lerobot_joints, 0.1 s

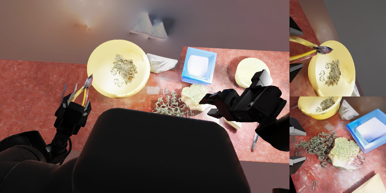R joints -7 -70 32 -134 -154 7 -59, 298 -160 192, 13 44 -89, -53 -73 -44, 42. L joints 62 52 -2 -144 21 20 41, 249 277 153, 85 7 -52, -15 -92 -37, 54. Camera 69 9 900, 30 6 -95, 18 -98 0
{"right_j1.pos": -7.2, "right_j2.pos": -70.3, "right_j3.pos": 32.0, "right_j4.pos": -134.0, "right_j5.pos": -153.6, "right_j6.pos": 6.7, "right_j7.pos": -59.1, "right_grip.pos": 39, "left_j1.pos": 61.6, "left_j2.pos": 52.4, "left_j3.pos": -1.8, "left_j4.pos": -143.6, "left_j5.pos": 21.5, "left_j6.pos": 19.6, "left_j7.pos": 41.0, "left_grip.pos": 51}

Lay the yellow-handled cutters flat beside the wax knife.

{"right_j1.pos": -5.2, "right_j2.pos": -77.1, "right_j3.pos": 28.5, "right_j4.pos": -127.2, "right_j5.pos": -157.6, "right_j6.pos": 15.4, "right_j7.pos": -59.9, "right_grip.pos": 39, "left_j1.pos": 71.4, "left_j2.pos": 51.2, "left_j3.pos": 14.3, "left_j4.pos": -138.8, "left_j5.pos": 32.4, "left_j6.pos": 11.6, "left_j7.pos": 31.2, "left_grip.pos": 13}
